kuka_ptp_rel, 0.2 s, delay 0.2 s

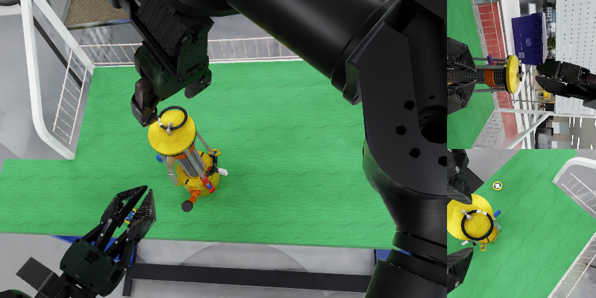R joints -103 -19 95 -69 -143 78 -32, 469 12 291, 5 27 -96, 69 -70 -16, 62. L joints 13 60 -52 -142 25 1 43, 351 61 215, 90 -40 -14, -41 -91 0, 11. Camera 160 -200 874, 38 19 -91, 10 -98 -16

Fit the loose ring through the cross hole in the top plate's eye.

R: PTP_REL {A1 -1.18, A2 0.29, A3 2.42, A4 -0.74, A5 -2.74, A6 -2.05, A7 -1.16}
R: GRIP(62.0)
